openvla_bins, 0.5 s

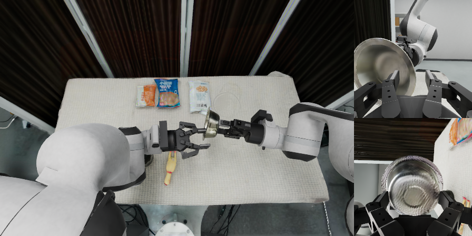R 153 32 733, -98 -18 7, 1 35 94, 83. L 99 74 711, 100 -6 4, 7 91 -41, 45. Camera 878, 1 -41 -91

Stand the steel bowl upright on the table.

127 129 126 128 129 127 218 128 128 128 128 128 128 135
